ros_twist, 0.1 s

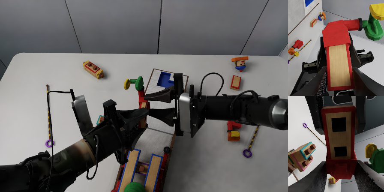R 255 -9 221, 18 96 -21, 47 10 88, 36. L 203 14 242, 64 -75 -18, 39 11 91, 31. Camera -35 5 665, 58 1 -81, 1 -100 0

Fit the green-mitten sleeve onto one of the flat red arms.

right_twist: {linear: {x: -0.016, y: 0.004, z: -0.005}, angular: {x: -0.07, y: -0.13, z: -0.13}}
right_gripper: {position: 0.023}
left_twist: {linear: {x: 0.000, y: 0.000, z: 0.000}, angular: {x: 0.00, y: 0.00, z: 0.00}}
left_gripper: {position: 0.018}
